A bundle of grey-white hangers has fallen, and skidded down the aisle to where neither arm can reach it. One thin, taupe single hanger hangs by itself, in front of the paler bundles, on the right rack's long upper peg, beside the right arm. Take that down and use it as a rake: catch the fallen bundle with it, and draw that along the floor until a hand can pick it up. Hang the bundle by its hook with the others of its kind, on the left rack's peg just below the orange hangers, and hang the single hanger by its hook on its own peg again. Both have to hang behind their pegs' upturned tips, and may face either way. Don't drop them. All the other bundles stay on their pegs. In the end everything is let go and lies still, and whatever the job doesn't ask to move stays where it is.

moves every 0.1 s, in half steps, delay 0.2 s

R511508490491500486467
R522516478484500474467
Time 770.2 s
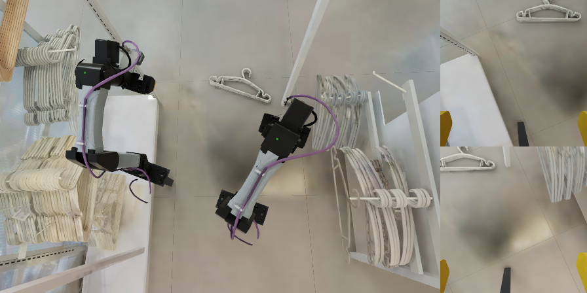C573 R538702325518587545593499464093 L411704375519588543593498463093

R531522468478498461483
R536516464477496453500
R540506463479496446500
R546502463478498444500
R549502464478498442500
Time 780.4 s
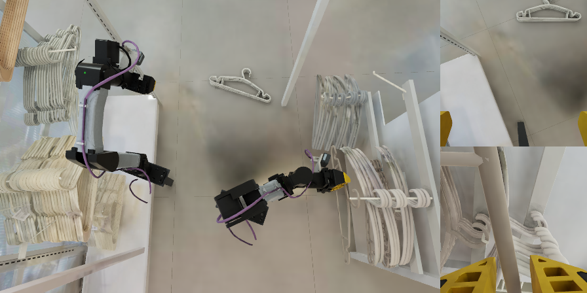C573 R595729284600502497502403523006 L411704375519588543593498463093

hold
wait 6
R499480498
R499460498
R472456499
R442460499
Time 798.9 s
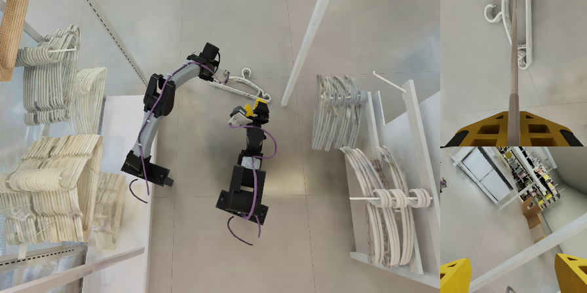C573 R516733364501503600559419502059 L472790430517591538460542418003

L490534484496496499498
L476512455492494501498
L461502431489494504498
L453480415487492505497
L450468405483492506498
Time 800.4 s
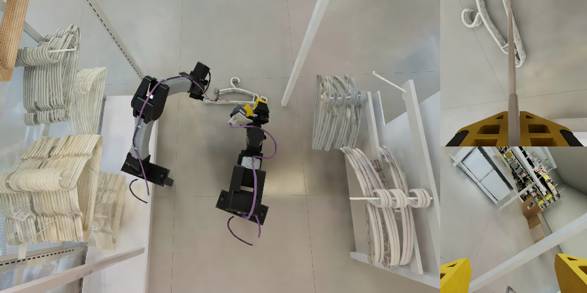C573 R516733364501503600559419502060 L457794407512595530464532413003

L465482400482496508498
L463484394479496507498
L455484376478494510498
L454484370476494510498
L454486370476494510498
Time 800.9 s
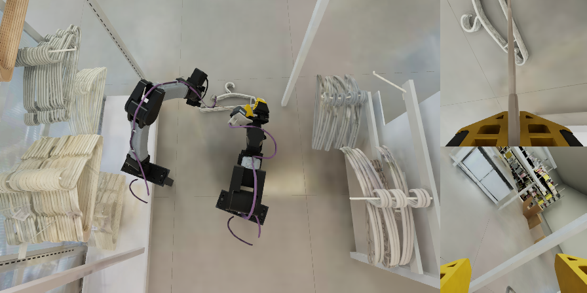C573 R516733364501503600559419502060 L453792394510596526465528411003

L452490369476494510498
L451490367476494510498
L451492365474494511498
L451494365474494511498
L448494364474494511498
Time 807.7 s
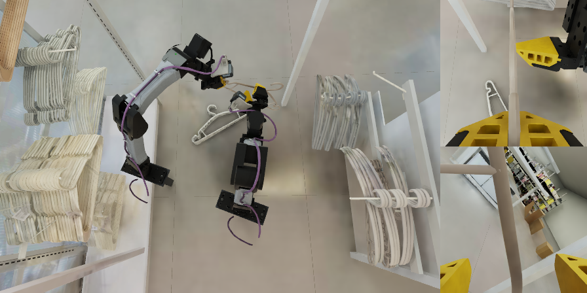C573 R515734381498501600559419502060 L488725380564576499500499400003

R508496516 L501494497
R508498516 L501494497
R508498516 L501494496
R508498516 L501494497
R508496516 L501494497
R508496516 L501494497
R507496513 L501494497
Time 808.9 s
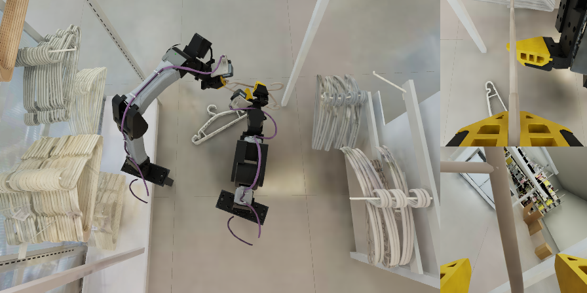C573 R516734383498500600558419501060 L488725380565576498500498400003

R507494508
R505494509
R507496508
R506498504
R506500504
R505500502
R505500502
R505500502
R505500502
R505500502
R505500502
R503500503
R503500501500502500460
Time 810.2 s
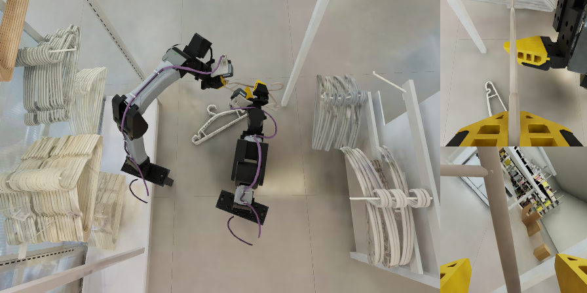C573 R516734384498499600558419500060 L488725380565576498500498400003

R503500501500502500460
R504500501500502500461
R504500501500502500480
R504500501500502500495
hold
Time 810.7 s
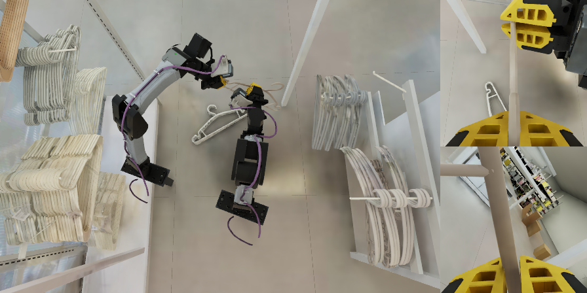C573 R516734384498499600558419500004 L488725380565576498500498400003

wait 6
L499500498500500500540
L497500499500500500540
L497500499500500500540
L497500499500500500516
R496498499 L499500498500500500508
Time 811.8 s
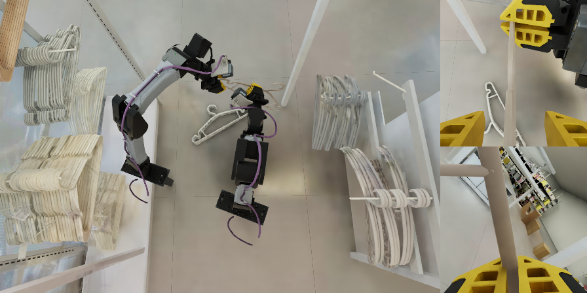C573 R517734384500499600558419500003 L488725380565576498499498400050

R496498499
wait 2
L478478499
L458456500
L441434500
L426452507503498501500
L418482503503494501500
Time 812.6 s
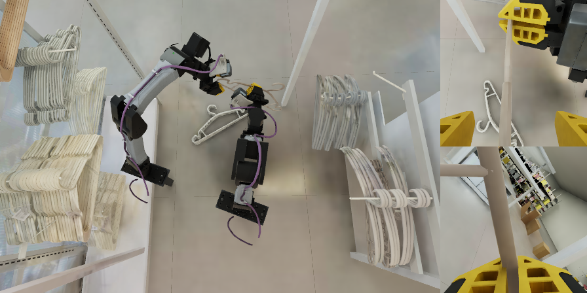C573 R517734384500499600558419500003 L485721380565576498501497400057

L434538498498494505500
L455580499496492508500
L481598511500492506500
R509496478496508495498 L490598525503490503500
R521496457493518492498 L490586533509486501500
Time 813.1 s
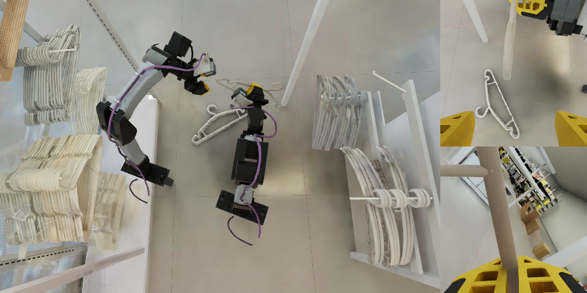C573 R517734384500499600558419500003 L472726378563578499506493400057

R531496436487526488498 L488578538513484500500
R537498424485532486498 L485576541513482502500
R541506424480536486498 L485578541513482502500
R543518423476538487498 L483582542514480504500
R545528423475538488498 L482586540512480504500
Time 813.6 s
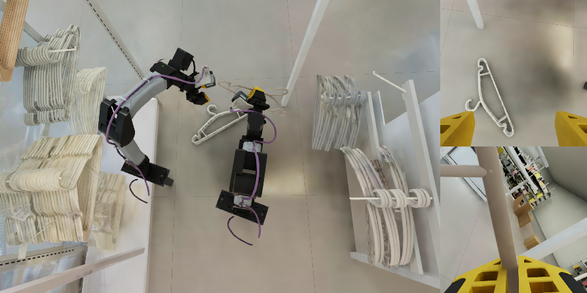C573 R520729375511500599552415494003 L470744378562579501512492401057

R546530420473538488498 L482588540512480504500
R544532421473538488498 L483590542512480504500
R546532420472538486498 L481598543510480505500
R546534418472538486498 L480606541506480506500
R543536417470538487498 L480616539505480509500
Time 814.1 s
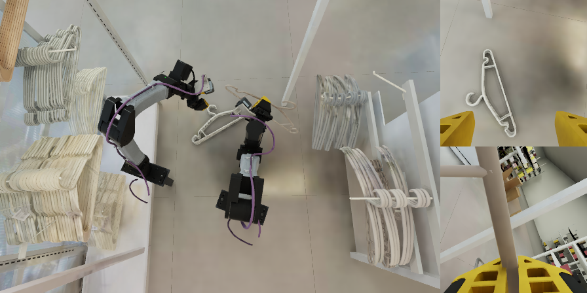C573 R527726363531506595544411491004 L466759379561579508521494402057

R543536417470538487498 L476618536503480509500
R542536415470540487498 L476616534505480509500
R542538415470538487498 L476614534505480509500
R542540413470538487498 L475614532505480509500
R540540414470538487498 L475614532505478509500
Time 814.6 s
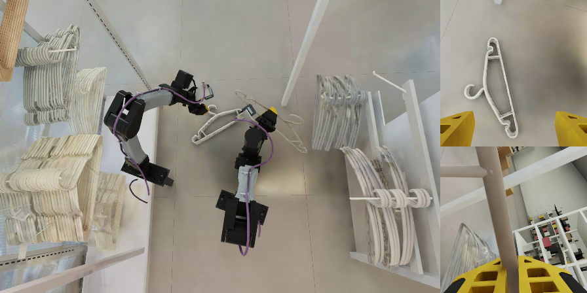C573 R534725350551510585534406490004 L463777382557581513529494405057

R542538413468538488497 L473614531505478509500
R542538413468538488497 L470616530505478509500
R542538413468538488497 L469614528505480509500
R541540411468538488497 L469614526505480509500
R543540411468540488497 L468614524505480509500
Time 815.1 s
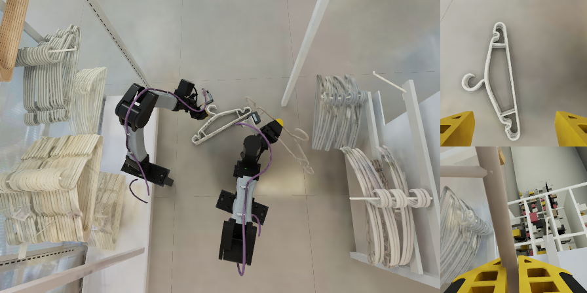C573 R540723337567511573524403493004 L460796384554582517538494408057

R544538408468542488497 L467614522505480509500
R543536411469540490497 L465614521503478509500
R542536409469540490497 L464612519503478509500
R542534409469540490497 L467610522505478509500
R539536410468540488497 L469606528507480508500
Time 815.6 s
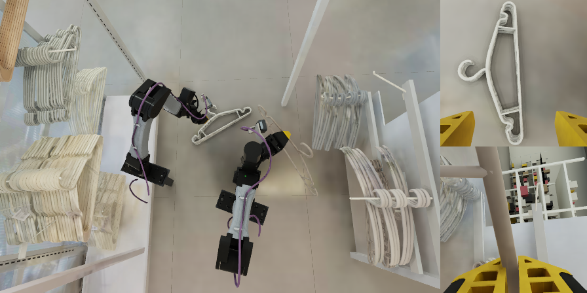C573 R547722324582511556515401497004 L457815384550584520546494412057

R537534411468538488497 L471604533509480507500
R537534411469538490497 L471606531509480507500
R537528413469538490497 L467608526507478508500
R534528416469538490497 L465610521505478509500
R532530417470536492497 L464610517503478509500
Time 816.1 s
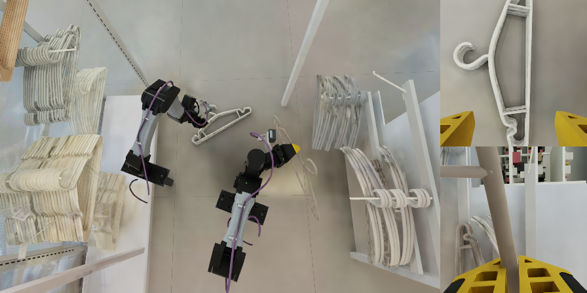C573 R555721310593508536507400504004 L454833387546585524554495416057

R530526417471536491497 L461610516504478511500
R538516415475538488497 L462602513504480511500
R542510413476538487497 L460596508503482509500
R537508424479532488497 L463580504503484509500
R544504449485520493497 L465566502503486509500
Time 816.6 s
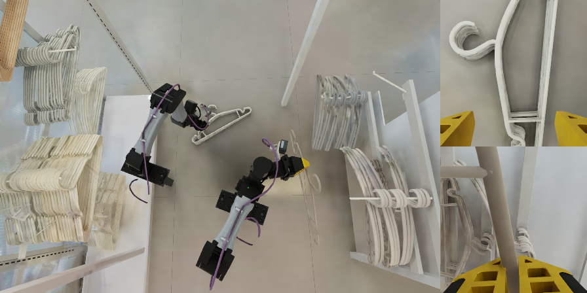C573 R563722294599503511502401516004 L451850390542586528561496421057

R547504471488510496497 L468554499503488509500
R550506487491502499497 L470548498503490509500
R537500502495494498497 L468544494501490508500
R529486509501490496497 L469540490501492508500
R525478510502490495497 L469538490501492508500
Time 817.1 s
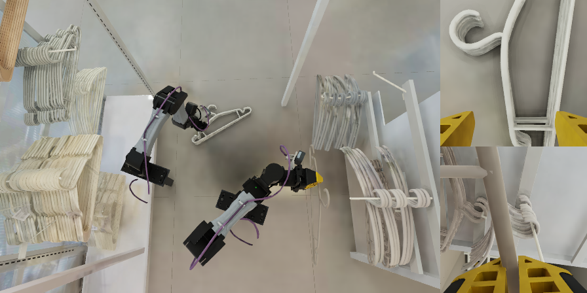C573 R572724284600503494504403524004 L451855391541586530564497423057

R526476508502492495497 L471536489501492508500
R522476507502494495497 L470536487501492510500
R520480508502494495497 L470536487500492511500
R513484508502494495497 L470536487500494511500
R515484505502494495497 L470536487499494509500
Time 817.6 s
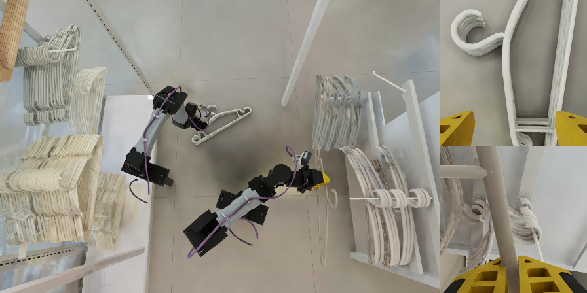C573 R577723284600503496504403524004 L450855391541586531564497424057

R516478503502496495497 L470536487499494509500
R516480503502496495497 L471536485499494509500
R510482505502496495497 L469536485499494509500
R505486507502494495497 L469538485499494509500
R502486506501496496497 L469538485499494509500
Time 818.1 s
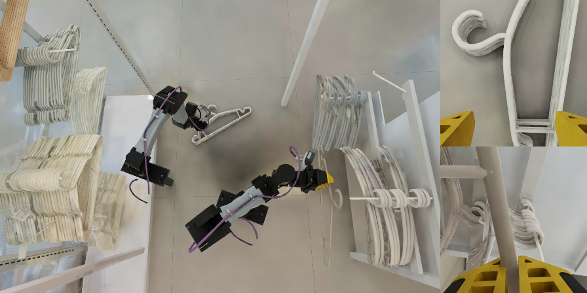C573 R580723283600503496504403524004 L450855392541586531564497424057

R502486506 L469538485499494509500
R501488504 L469536485499494509500
R501488504 L471536485499494509500
R501488504 L473532484499494509500
R501488504 L480524490501496508500
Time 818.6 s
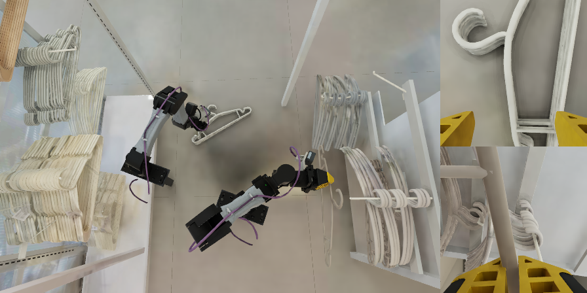C573 R580722284600503496504403524004 L449857391540586531565497424057

R501488504 L480522492500496506500
R501488504 L480522490500496506500
R501488504 L482522490500496506500
R501488504 L482522490500496506500
R501490504 L482522490500496506500
R501492504 L482522490500496506500
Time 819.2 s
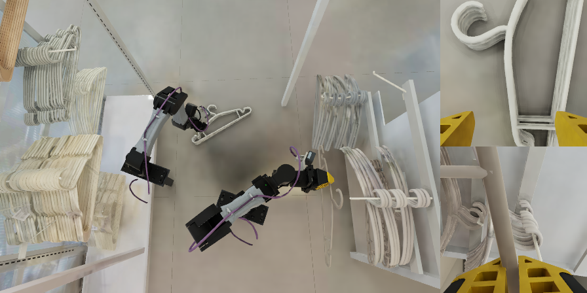C573 R580722284600503496503403524004 L449857391539586531565498424057

R501494502 L482522490500496506500
L484520491500498506500
L488512496
L494504502
L498500505
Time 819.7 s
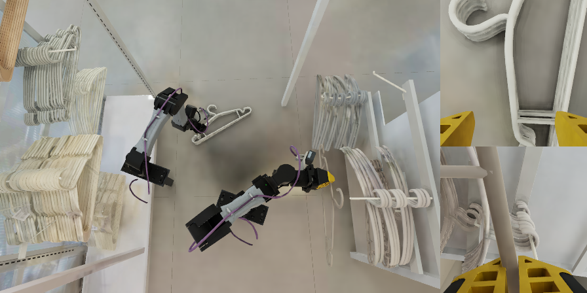C573 R580721284600501497502403524004 L447860389537588531566499425057

L499500504
L499500504
L499500504
L499500504
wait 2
R518502498 L507520514
R535502498503498501497 L517538524
R552500499 L523554528498498501500
R557496505 L520562516494498502500
R556500508505494496497 L516562503491498505500
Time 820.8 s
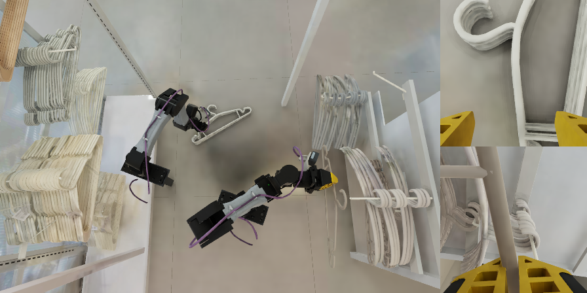C573 R585722283600503496504403524004 L450863396538585536567502425057

R552498509506494494497 L513558493489500506500
R535498509504496494497 L507542485487500507500
R518504509504496494497 L509538484489502506500
R507508508504496494497 L511534483489502504500
R504518505505498496497 L514536485491502503500
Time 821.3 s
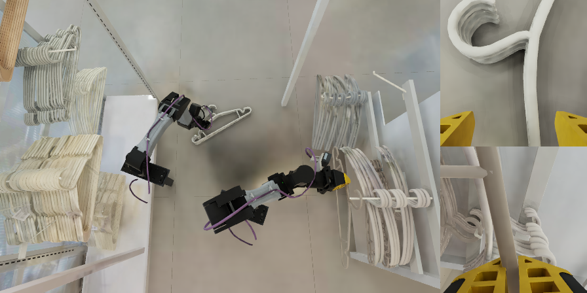C573 R594723283600504497504403524004 L452872400537585537568502427057

R501524502 L510530480489502504500
R497528499 L509528478489502506500
R495532498 L510526480491502505500
R493540498 L510526482491502505500
R490544497 L508524480491502503500
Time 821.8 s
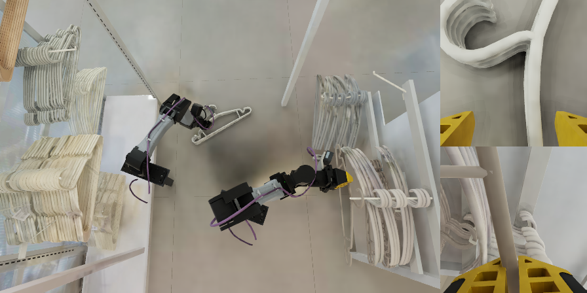C573 R596723284600499498500403522004 L453876402537586536568502427057

R489546498498500507497 L505522479491502503500
R489544498498500507497 L505520479491502503500
R489540498498500507497 L505516479491502503500
R489540498498500507497 L505514479491502503500
R489538498498500507497 L505512479491502503500
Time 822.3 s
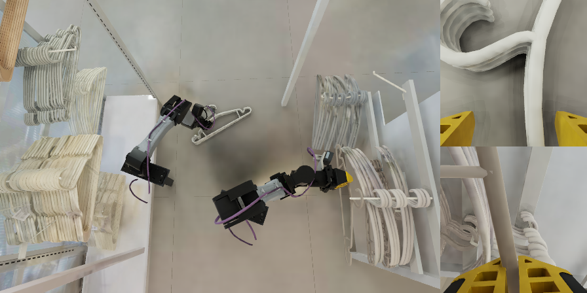C573 R596725284600499498499402522004 L454878402537586536568502427057

R489538498498500507497 L505510479492502503500
R488538496497500510497 L505510477492504503500
R488538496497500510497 L505510477492504503500
R488538496497500510497 L505510477492504503500
R488538496497500510497 L505510477492504503500
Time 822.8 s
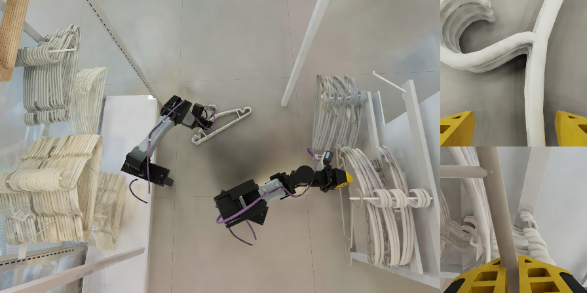C573 R596724284600498498498402522004 L454879402537586536568501427057

R488538496497500510497 L505510477492504503500
R488538496497500510497 L505510477492504503500
R488538496497500510497 L505510479492502503500
R490532497498500507497 L503508484494502502500
R496520499 L500506489
R498510501 L499502496
R498504501
hold
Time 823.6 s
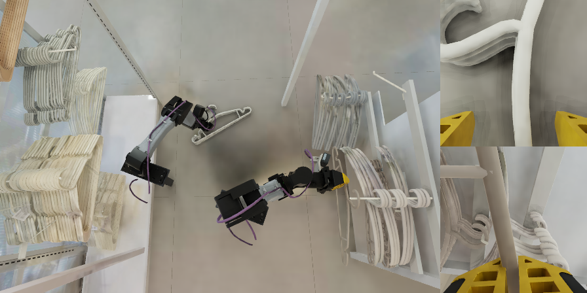C573 R595729284600502498502403523004 L455880400536587533567500426057

hold
R498504501
hold
hold
hold
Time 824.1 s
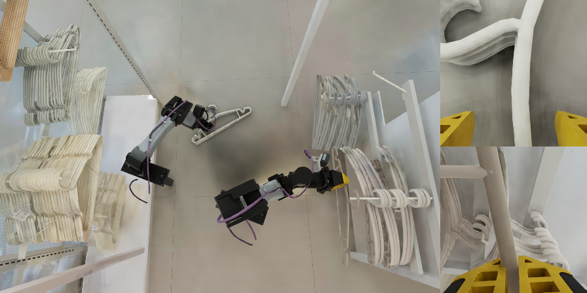C573 R595729284600501498502403523004 L455880399536587533567500426057

R500502500501500502539 L502500499500500500460
R500502500501500502539 L503500501500500500460
R500502500501500502524 L500500500500500500463
L501500502500500500482
L501498502500500500495
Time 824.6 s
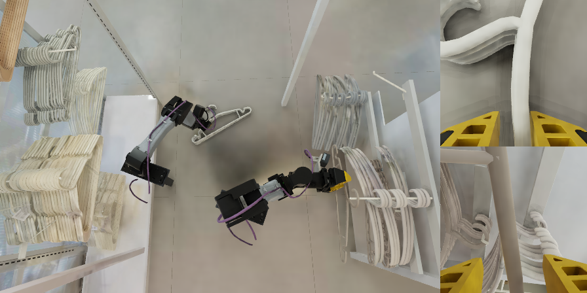C573 R595729284600501498502403523041 L455880399536588532567500426006

hold
hold
R479502501
R459502504
R448502503 L501468502
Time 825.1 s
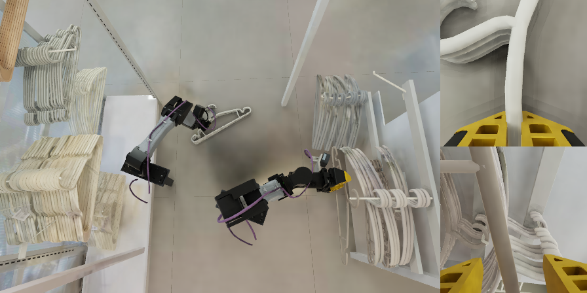C573 R595729284600501498502403523041 L455880399536588532567500426004

R450502503 L500440500
R458506496499506503500 L499410503
R471510491499508504500 L510412522
R471512495498510505500 L513398542513498502496
R466510501498510505500 L510382554518496504496
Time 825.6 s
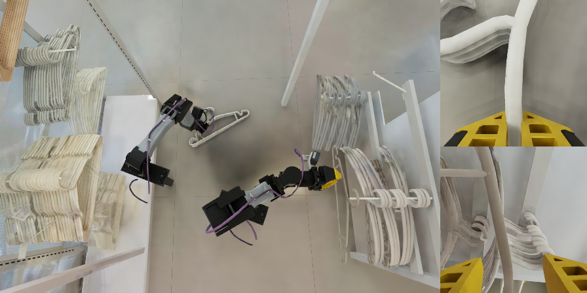C573 R586728286600500502499402522041 L451876392533591526568497427004

R457510504498508505500 L506364553522496507496
R467510497497510503500 L517382562522498503496
R469512496498512505500 L515384561525496504496
R467514503496512506500 L503386550524494509496
R461510509497510503500 L487378534520492516497
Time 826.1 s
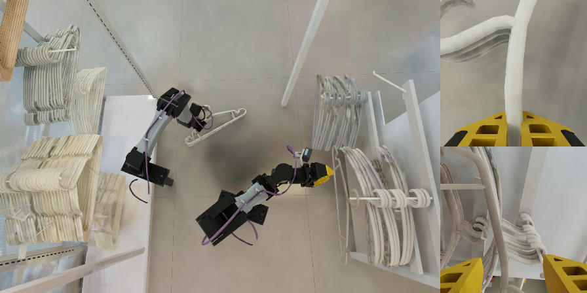C573 R579728289600500502499402522041 L448862393525592529570503429004

R470508500497512503500 L497396541520494510497
R477510493497514503500 L498390549523494511497
R478508493497514503500 L493386547524492513497
R474508498497510503500 L482376534521490518497
R479508495497510503500 L492394537519492512497
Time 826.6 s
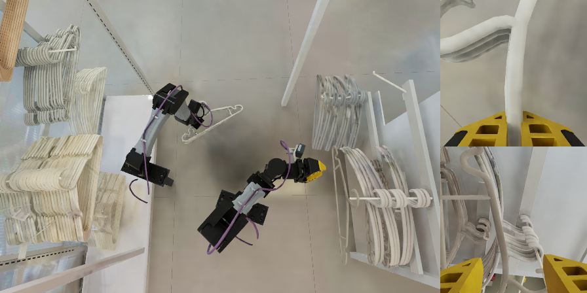C573 R574728294600500502499402522041 L442849392513594533571514431004

R485508488497510503500 L492394537519492512497
R489510487495510504500 L483392531520490514497
R488510491495510504500 L474382522517488519497
R489510493495508504500 L483400525518490515497
R493510492495508504500 L483396529520490514497
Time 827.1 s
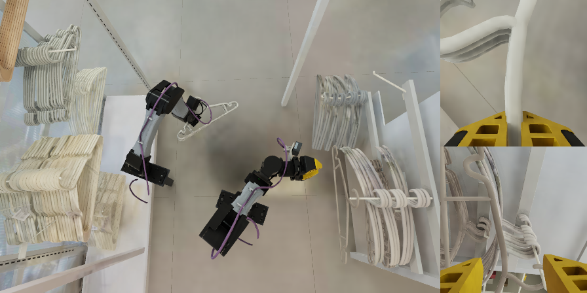C573 R571727295600500501499402522041 L437834391501594535571525434004

R496510489494508502500 L477394525519488519497
R497508491494506502500 L465384514518486521497
R497508491494506502500 L476400521519488517497
R497508492496506501500 L476398521519488517497
R497508492496506501500 L470396517517488519497
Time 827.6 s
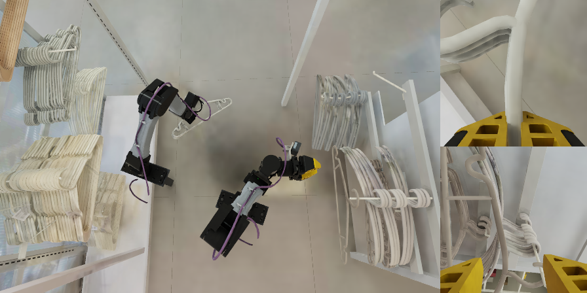C573 R570728295600500500500402522041 L432820392488591539570535438004

R497508492496506501500 L461384509517488524497
R497506492496506501500 L468400511517490519497
R497504492496506501500 L469398513520488521497
R497504492 L463396509519486523497
R498504494 L455386503517486526497
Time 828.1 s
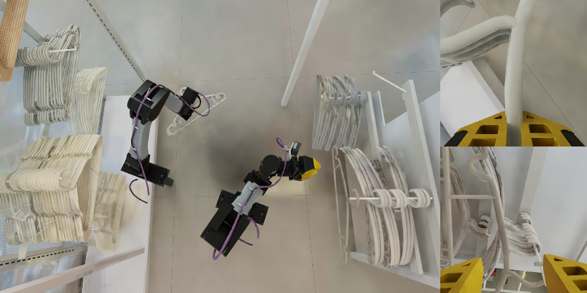C573 R570728295600500499500403522041 L427807392477588542569545443004

R496504495 L462400507518488521497
R497502497 L462396507518488521497
R499502496 L456396503517488524497
R498504494 L453384499516488528497
R498504494 L464396506518490521497
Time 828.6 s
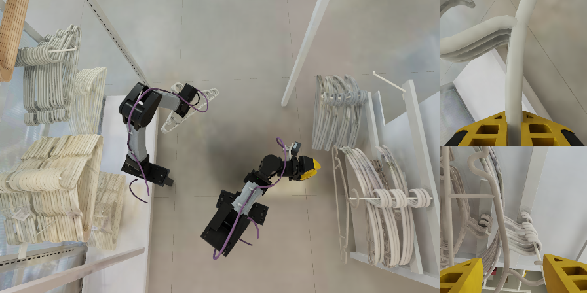C573 R570728295600500499500403522041 L421795390465584542565554447004

R498504494 L463390509520490521497
R498502494 L463384509519490523497
R498502494 L459370510521490524496
R499502496 L467384516522492520496
R499502496 L466384512520494521496
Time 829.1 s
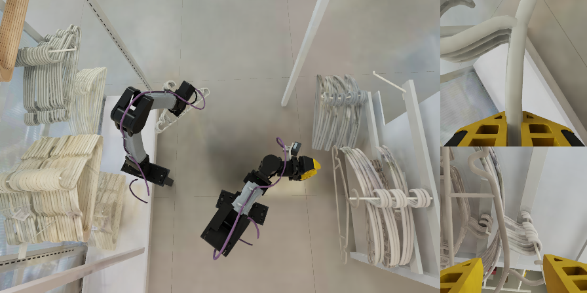C573 R570728294600500498501403522041 L415782388454578541560562449004

R499504496 L461380509519494523496
R499502496 L455370505517494526496
R499502496 L461384509518494521496
R499502496 L462380507518496521496
R499502496 L458378502514498523496
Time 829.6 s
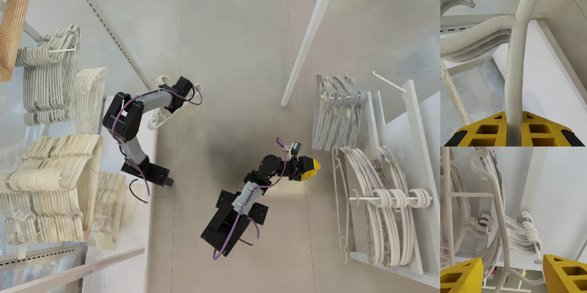C573 R570728294600500498501403522041 L412768387447573543555568452004

R499502496 L451366498513500525496
L456380503514500523496
L454378501514500523496
L451378498511500526496
L447366495509502526496
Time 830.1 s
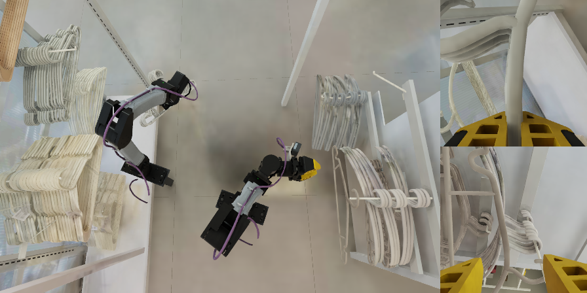C573 R570728294600500497501403523041 L408754386442569544549572451004

L453380498512500523496
L452378496512502523496
L449376493510502524496
L445366489509502526496
L451380492510502524496
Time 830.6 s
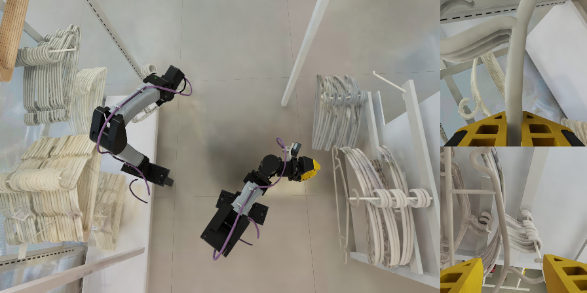C573 R570728294600501497501403524041 L404741385438565544542575448004

L449378488511502526496
L446378485510504528496
L442366484511504532496
L449380486514502527496
L446376485517502530496
